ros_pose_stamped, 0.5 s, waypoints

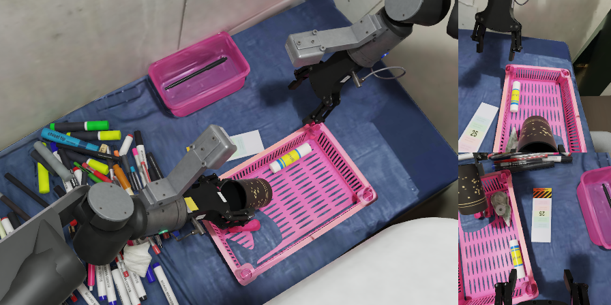R 375 -266 149, 12 52 -85, 96 -28 -3, 66. L 289 -66 149, -8 -70 -71, -99 -2 14, 59. Camera 124 51 900, 30 -19 -94, -54 -84 0
right_pose: {position: {x: 0.3746, y: -0.2659, z: 0.1488}, orientation: {x: -0.770, y: -0.575, z: -0.210, w: 0.178}}
right_gripper: {position: 0.0657}
left_pose: {position: {x: 0.2885, y: -0.0658, z: 0.1494}, orientation: {x: 0.678, y: -0.627, z: 0.226, w: 0.309}}
left_gripper: {position: 0.0589}

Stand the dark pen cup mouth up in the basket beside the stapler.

right_pose: {position: {x: 0.3882, y: -0.2816, z: 0.1488}, orientation: {x: -0.803, y: -0.581, z: -0.107, w: 0.074}}
right_gripper: {position: 0.0661}
left_pose: {position: {x: 0.2525, y: -0.0666, z: 0.1444}, orientation: {x: 0.738, y: -0.638, z: 0.128, w: 0.179}}
left_gripper: {position: 0.0428}
